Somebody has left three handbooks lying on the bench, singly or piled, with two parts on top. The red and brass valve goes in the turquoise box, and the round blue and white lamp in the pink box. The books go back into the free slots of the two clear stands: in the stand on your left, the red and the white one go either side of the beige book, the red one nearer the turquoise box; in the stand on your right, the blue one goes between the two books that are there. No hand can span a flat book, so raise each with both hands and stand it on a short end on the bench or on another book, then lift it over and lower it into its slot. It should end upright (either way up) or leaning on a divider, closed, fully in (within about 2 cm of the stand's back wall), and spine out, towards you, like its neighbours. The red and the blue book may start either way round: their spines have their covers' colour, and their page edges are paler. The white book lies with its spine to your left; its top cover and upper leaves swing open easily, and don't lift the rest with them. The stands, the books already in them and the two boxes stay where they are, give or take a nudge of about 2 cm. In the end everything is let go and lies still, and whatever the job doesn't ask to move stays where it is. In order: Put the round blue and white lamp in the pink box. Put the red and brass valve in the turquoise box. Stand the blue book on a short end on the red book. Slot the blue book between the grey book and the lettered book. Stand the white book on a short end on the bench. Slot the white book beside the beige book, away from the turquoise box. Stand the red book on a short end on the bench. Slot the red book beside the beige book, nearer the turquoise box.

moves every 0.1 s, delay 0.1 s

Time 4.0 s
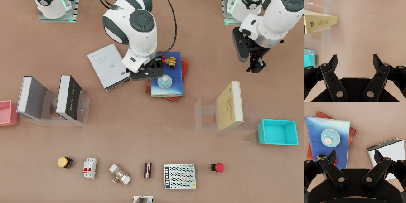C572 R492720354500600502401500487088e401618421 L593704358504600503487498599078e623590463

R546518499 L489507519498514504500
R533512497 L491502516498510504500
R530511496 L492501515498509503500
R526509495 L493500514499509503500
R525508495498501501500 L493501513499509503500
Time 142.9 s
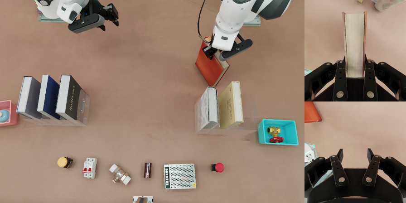C572 R458688390539592511408539495059e364590473 L565710369502600501410502456033e622590459

L543480489499519502490
L543480486498519502490
L544480483498519501490
L545480481498518501490
L531479484497513501490
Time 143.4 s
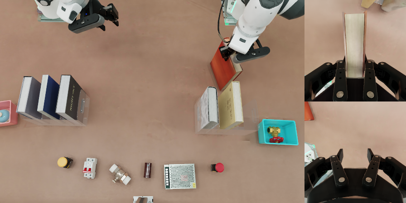C572 R458688390539592511408539495059e364590473 L582710366500600502403501477033e627590462

L528479484497512500490
L524479484497512500490
L524479483497512500490
L519479485498509500490
L517479485498508500490
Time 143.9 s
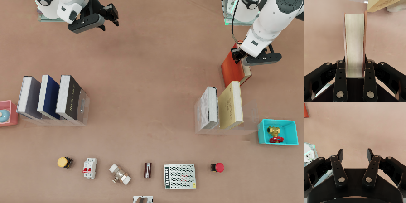C572 R458688390539592511408539495059e364590473 L592710362500600502400500491033e629590462

L515479485498507500490
L514479485498507500490
L513479484498507500490
L512479484497506500490
L511478483497506500490
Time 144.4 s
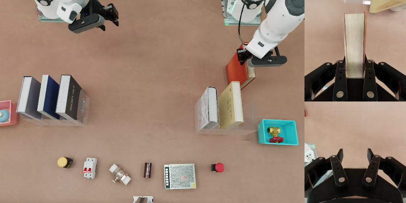C572 R458688390539592511408539495059e364590473 L597711360499600502400499497033e629590462

L511478483497505499490
L511479483498505499490
L509479485498504499490
L506479485498504499490
L504479486498503499490
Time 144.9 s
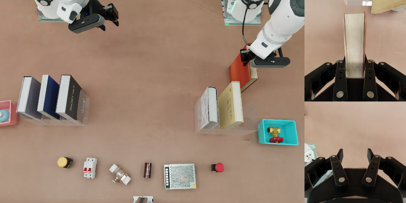C572 R458688390539592511408539495059e364590473 L600711359499600502400499501033e630590462

L503479486498502499490
L503479486
L503479486
L503478486
L503479486
L503480488
L503484492
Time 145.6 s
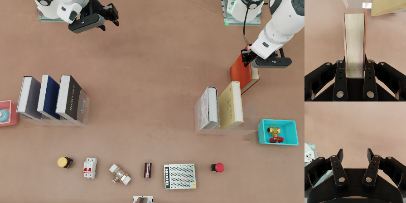C572 R458688390539592511408539495059e364590473 L600709357499600500400499502033e630590462

L503486494
L503486495
L503486495
L503486495
L503486495
L503486495
L502487496
L501490497
L500494499
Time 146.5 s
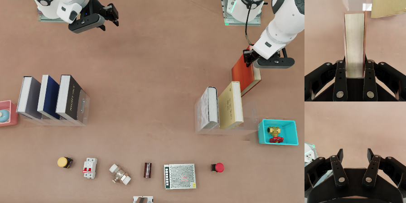C572 R458688390539592511408539495059e364590473 L601706356500600500400500503033e630590462

L499497502
L499499503
L499499503
L499499502
L499499502
L499499502
L499499502
L499499502
L499499502
L499499502
hold
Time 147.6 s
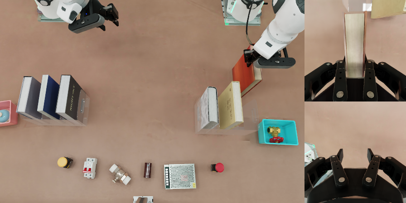C572 R458688390539592511408539495059e364590473 L601706355500600500400500503033e630590462

hold
hold
hold
hold
hold
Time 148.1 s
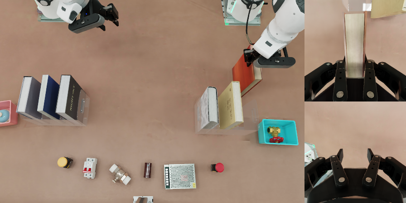C572 R458688390539592511408539495059e364590473 L601705356500600500400500503033e630590462

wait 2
L499502487
L499502473
L498503460
L498505448
L497509442
L495513439502500501490
L493515439
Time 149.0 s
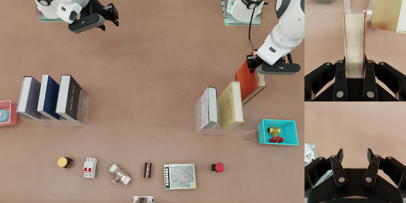C572 R458688390539592511408539495059e364590473 L602703345501600497400501504033e627591456

L492515440
L492514441
L493513442
L493512456
L494513459501499502490
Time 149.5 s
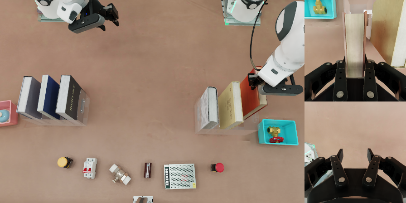C572 R458688390539592511408539495059e364590473 L601704328501600498400502504033e620593441

L493513463
L493512465501499503490
L494512471502499503490
L494517477502499502490
L495522483502499502490
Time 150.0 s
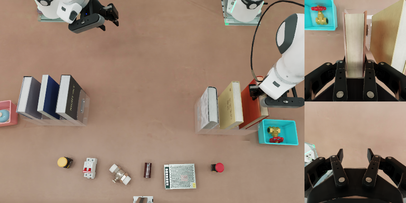C572 R458688390539592511408539495059e364590473 L601704318501600497400502504033e617596434

L494525487502499502490
L494525489502499503490
L494524488501499503490
L494522487
L494520489
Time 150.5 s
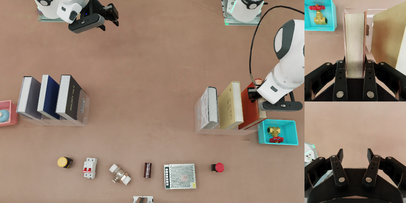C572 R458688390539592511408539495059e364590473 L601708318502600499400502504033e616598431

L494518492
L494517492
L494516492
L494516492
L494516493
L494516493
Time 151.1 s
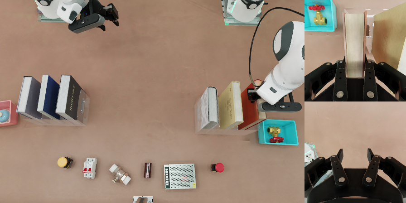C572 R458688390539592511408539495059e364590473 L601709317502600499400502504033e615598430

L495515494
L496512495
L496510495
L498508495
L499505496
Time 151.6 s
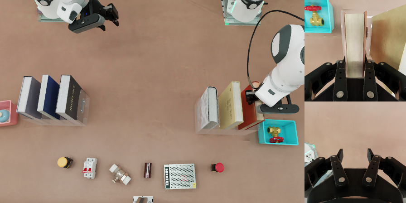C572 R458688390539592511408539495059e364590473 L599712317500600499400500503033e615599429

L500503497
L500501497
L500501497
L500501497
L500501497
L500501498
L500501498
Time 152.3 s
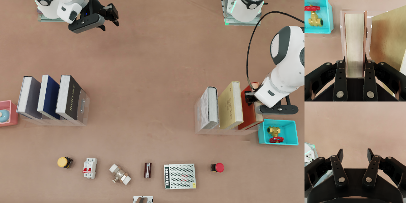C572 R458688390539592511408539495059e364590473 L599713316499600499400499503033e614599428

hold
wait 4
L499499498500500500520
L499499499500500500520
L499499499500500499520
L500501501501501499513
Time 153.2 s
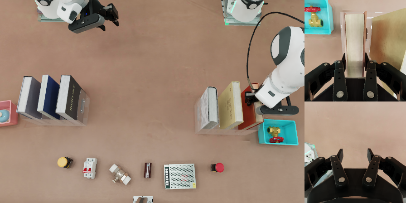C572 R458688390539592511408539495059e364590473 L599712315499600498400499503045e614599428

L501506505
L501509509
L502510510503500499500
L502510510503500499500
L502510510503500499500
L502510510503500499500
L501510510503500499500
L501498510503500499500
L501485510503500499500
L501472511503500499500
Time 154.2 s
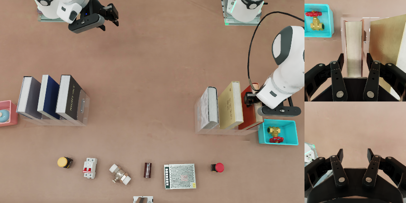C572 R458688390539592511408539495059e364590473 L599710313499600496400499504053e614599428

L502461512
L503462523
L504468533
L506478544502500498500
L508486552502499497500
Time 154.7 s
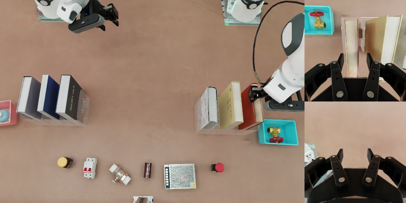C572 R458688390539592511408539495059e364590473 L597697315496600497400497504053e617597433

L509491558502499496500
L510492562502499496500
L509496550502499496500
L509496547501499496500
L508497543501499495500
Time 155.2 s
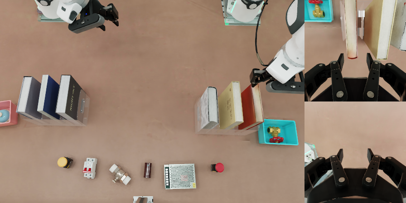C572 R458688390539592511408539495059e364590473 L598691328495600498400495505053e621592445

L508498542501499495500
L507499535501499495500
L507499532501499495500
L507500530501499495500
L507501528501499495500
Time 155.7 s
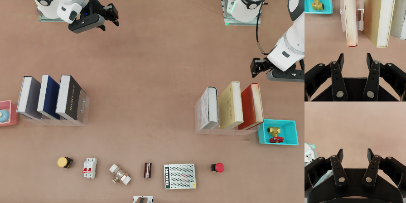C572 R458688390539592511408539495059e364590473 L598689336495600498400495505053e625591452

L507501527500499495500
L508501526500499495500
L508500526500498495500
L508500526500498495500
L508501524500499494500
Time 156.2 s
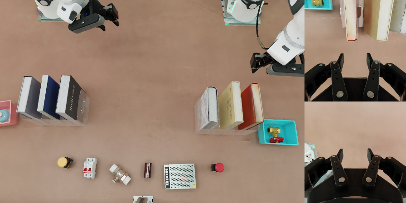C572 R458688390539592511408539495059e364590473 L598688340495600498400495505053e627590456

L508502522500499494500
L507503519501499494500
L507504517501499495500
L508504515501499495500
L508504514500499495500
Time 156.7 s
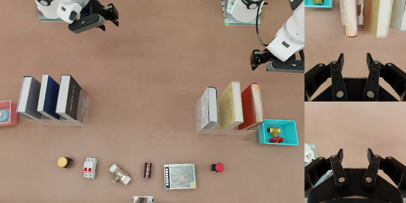C572 R458688390539592511408539495059e364590473 L598687342495600498400495505053e628590458

L508504514500499495500
L508504514500499495500
L508504514500499495500
L508504514500499495500
L506503513500499496500
L504501510500499497500
L503499505
L502499501
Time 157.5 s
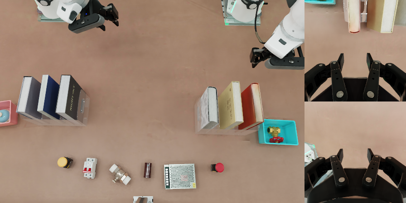C572 R458688390539592511408539495059e364590473 L600688346499600498400499504053e628590460

L502500499
L502501498
L502501498
L502500497
L502500497
L502500497
L502500497
L502500497
L502500497
L501500497
L501500497
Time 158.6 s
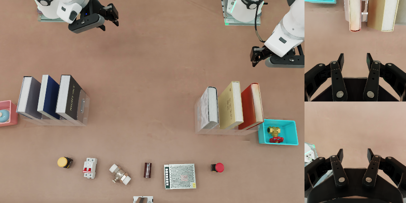C572 R458688390539592511408539495059e364590473 L600688346499600498400499503053e629590462

L500500497
L500500497
L500500497
L500500497
L500500498
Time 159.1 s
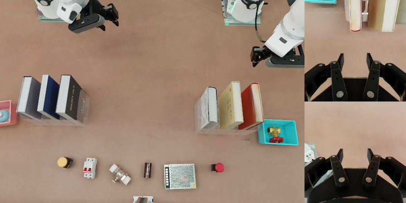C572 R458688390539592511408539495059e364590473 L600688346499600498400500503053e629590462

L499500498
L499500497
L499500497
L500500497
L500500497
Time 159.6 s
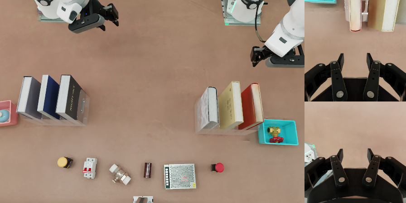C572 R458688390539592511408539495059e364590473 L600688346500600498400500503053e629590462

L500500497
L500500497
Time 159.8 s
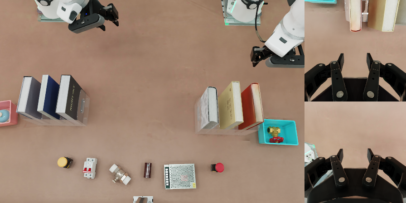C572 R458688390539592511408539495059e364590473 L600688346500600498400500503053e629590462

done
